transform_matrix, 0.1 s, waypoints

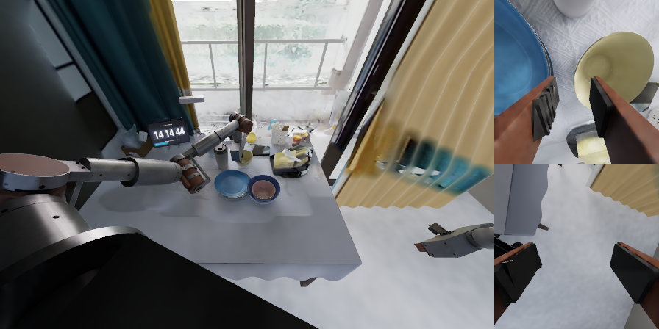R 584 -453 167, 30 0 -95, 60 -77 19, 72. L 778 355 106, 14 3 -99, 97 19 14, 30. Base. Head 23 45. Camera 144 29 766, 65 29 -71, 40 -92 -1
right matrix: 0.737 0.604 0.304 0.584 0.634 -0.773 -0.002 -0.453 0.234 0.194 -0.953 0.167; gripper: 0.072
left matrix: -0.191 0.972 0.140 0.778 0.982 0.189 0.027 0.355 0.000 0.143 -0.990 0.106; gripper: 0.030
base: 0.000 0.000 0.000
head: 0.400 0.790

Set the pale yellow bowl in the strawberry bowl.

right matrix: 0.737 0.604 0.303 0.584 0.635 -0.773 -0.006 -0.453 0.230 0.196 -0.953 0.167
left matrix: -0.183 0.973 0.139 0.781 0.983 0.181 0.026 0.356 0.000 0.142 -0.990 0.096
head: 0.395 0.788
